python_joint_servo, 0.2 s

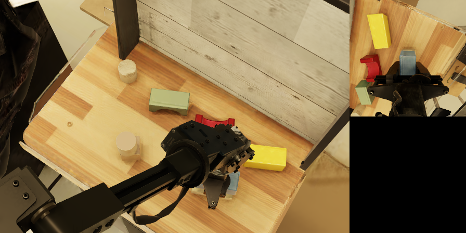R joints -15 9 33 2 47 -128, 271 -72 50, 2 -1 -100, -93 -37 -1, 28. Camera 84 -123 771, 30 20 -93, 55 -84 0
arm.servo_j([-0.261, 0.162, 0.575, 0.028, 0.818, -2.239])
arm.gripper.move(0.028)

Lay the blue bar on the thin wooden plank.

arm.servo_j([-0.254, 0.202, 0.578, 0.028, 0.808, -2.223])
arm.gripper.move(0.000)
